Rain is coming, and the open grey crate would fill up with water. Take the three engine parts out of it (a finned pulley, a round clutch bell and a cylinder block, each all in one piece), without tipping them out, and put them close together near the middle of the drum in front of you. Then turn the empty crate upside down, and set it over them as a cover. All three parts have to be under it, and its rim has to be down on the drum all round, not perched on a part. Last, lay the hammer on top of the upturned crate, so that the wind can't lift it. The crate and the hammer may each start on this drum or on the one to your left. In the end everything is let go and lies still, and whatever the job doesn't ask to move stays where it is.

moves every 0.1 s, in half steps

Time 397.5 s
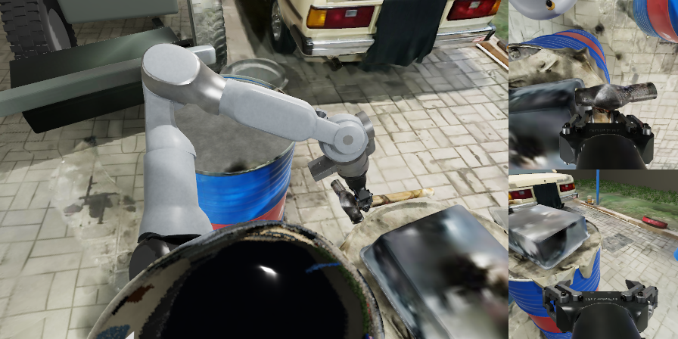C549 R624677204547558567581500442102e503642130 L572681369539592505485501599031e455589382

L602480413503540497490
L605478410501542496490e610442466
L606480408501542496490e613448458
L608480416503540497490
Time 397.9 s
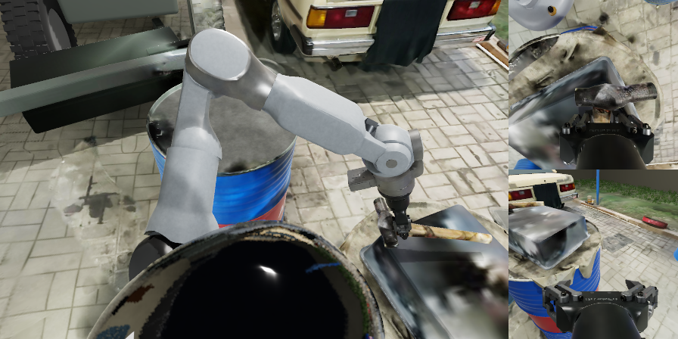C549 R624677204547558567581500442102e503642130 L591680348538592493517500599031e478579376

L609478414500540497490
L599478421499534496490e598476448
L587484437501530496490e585474444
L561504465503520497490
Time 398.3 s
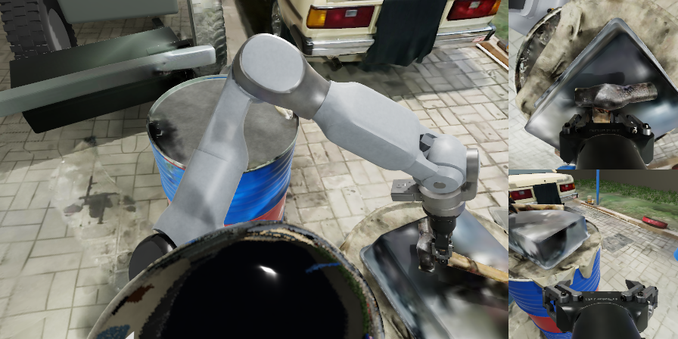C549 R624677204547558567581500442102e503642130 L608679331535592483542501591031e498575366

L544520485501510496490
L524524499e527486470
L516520499e520474463
L511510509
